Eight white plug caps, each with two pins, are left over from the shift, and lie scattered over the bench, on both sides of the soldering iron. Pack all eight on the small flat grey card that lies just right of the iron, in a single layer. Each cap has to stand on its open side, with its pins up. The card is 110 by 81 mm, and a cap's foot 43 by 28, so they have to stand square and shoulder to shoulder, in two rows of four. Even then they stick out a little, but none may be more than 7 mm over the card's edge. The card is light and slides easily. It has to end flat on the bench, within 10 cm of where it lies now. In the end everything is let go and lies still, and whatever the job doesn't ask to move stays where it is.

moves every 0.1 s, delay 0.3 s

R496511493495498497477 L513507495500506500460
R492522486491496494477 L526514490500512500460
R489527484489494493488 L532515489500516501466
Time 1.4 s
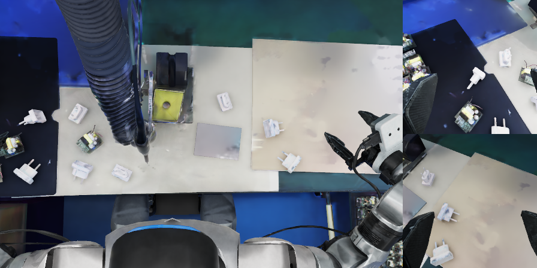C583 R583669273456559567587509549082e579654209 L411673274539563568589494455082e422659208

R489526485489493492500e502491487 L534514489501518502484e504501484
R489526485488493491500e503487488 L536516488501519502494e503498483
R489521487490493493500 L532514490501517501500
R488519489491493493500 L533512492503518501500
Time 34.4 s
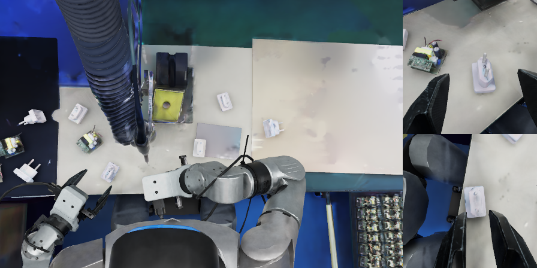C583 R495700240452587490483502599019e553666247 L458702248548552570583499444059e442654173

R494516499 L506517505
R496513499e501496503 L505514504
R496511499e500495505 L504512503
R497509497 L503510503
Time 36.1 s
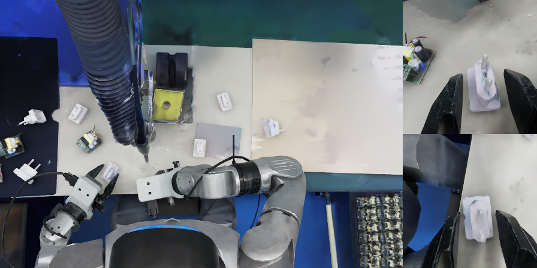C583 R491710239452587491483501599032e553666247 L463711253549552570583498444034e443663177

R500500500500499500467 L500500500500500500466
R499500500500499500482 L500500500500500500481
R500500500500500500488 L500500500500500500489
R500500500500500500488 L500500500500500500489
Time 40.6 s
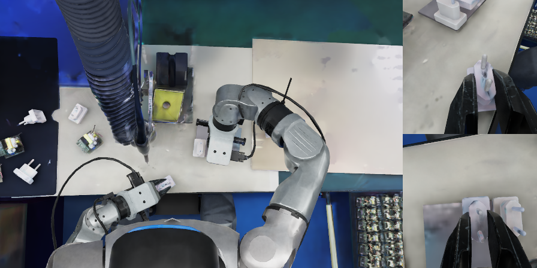C583 R526706260492587451402502520013e556646258 L498708245576553537545499410013e441669186

hold
hold
hold
hold
hold
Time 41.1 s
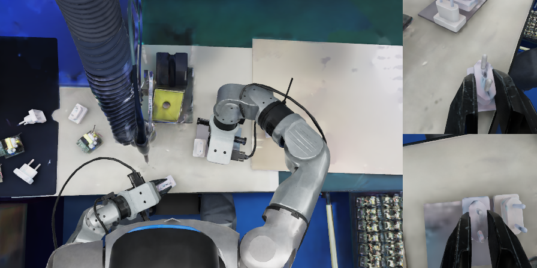C583 R526706261491587451402502521013e556646258 L498708245577552537544499410013e441669186

R499500500 L499501500
R498501500 L499503499
R498503500 L499504499499501500490
R498505500 L500504499
R498507500 L500504499
R499507500 L500504499
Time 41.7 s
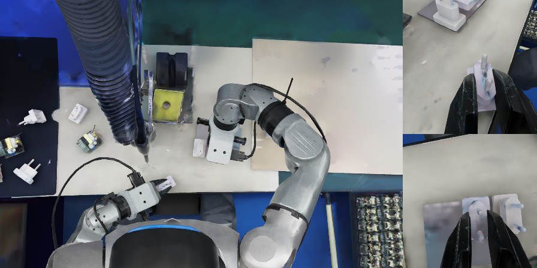C583 R526706261491587451402502522013e556646258 L498709245577553537544499410013e441669186

R499505500 L500503500
R499504500e494499503 L500502500
R499504500e495498503 L500502500
R500503500 L500503500
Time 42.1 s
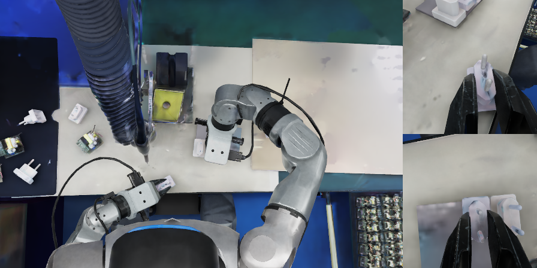C583 R525708261490587451402501522013e555647258 L498710245576553537544499410013e441670186

hold
hold
hold
hold
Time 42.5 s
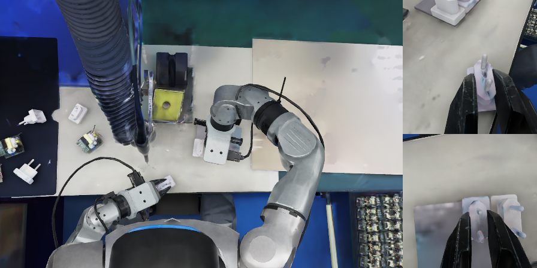C583 R525709260490587451402502522013e554647258 L498711245577553536544499410013e441670187

hold
hold
hold
R500500500500500500514 L500501499499500500522
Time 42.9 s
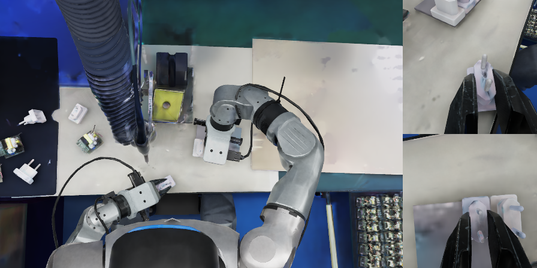C583 R525709261491587451402502521013e554647259 L498711245577552536543499410013e441670187

R500500500500500500507 L500500499499500500522
L500499500500500500516
L501498501
L501498501
L501498500
hold
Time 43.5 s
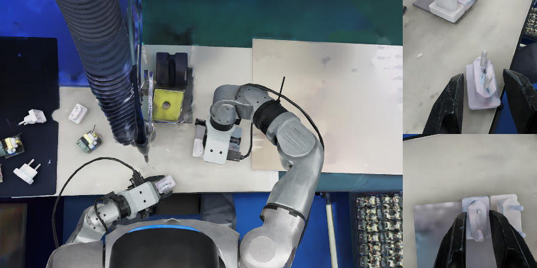C583 R525709261491587451402502521019e554647259 L497711245576553536544498410033e441670187

R500497500 L495490497
R500495500 L488483494
R501491499 L486484496
R502489499 L489489500
R501488499 L486495505
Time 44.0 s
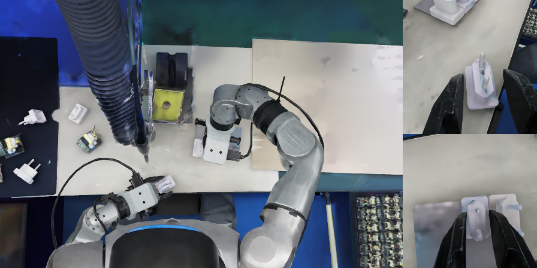C583 R524708261490587451402501521019e554646259 L497710244577553536543498410033e440669186

R500487499499501500500 L481498508500501501500
R500489498500503500500 L473502515499499502500
R499492498500504500500 L467505522498498503500
R498494497500503500500 L468505522498497502500
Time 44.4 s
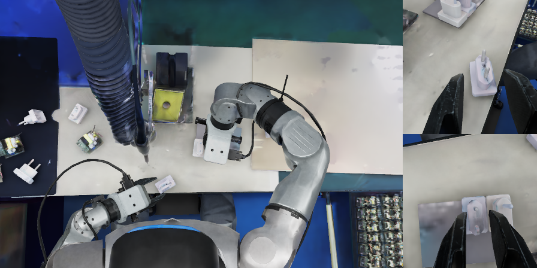C583 R524705261490587451402501521019e555644259 L492706244577553536543499410033e437665185

R493495495501505500500 L466503523498494504500
R490495492501507499500 L464500524497491505500
R489496491501507499500e504490499 L466499523497491506500
R483497486502511499500 L464496523497489506500
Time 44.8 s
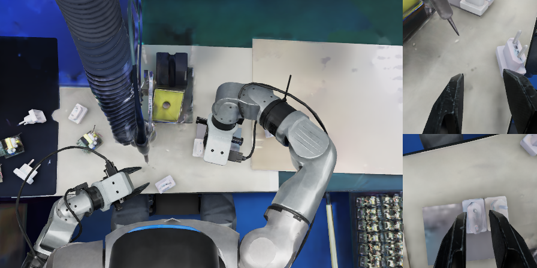C583 R524702260489587452403501525019e557641258 L483707250576555536544498410033e434665189

R478498481502516499500 L462493524496486507500
R480499482502514499500 L468493520497488506500
R480499483502515498500 L468491521497488506500
R479499484503517498500 L464490523497487507500
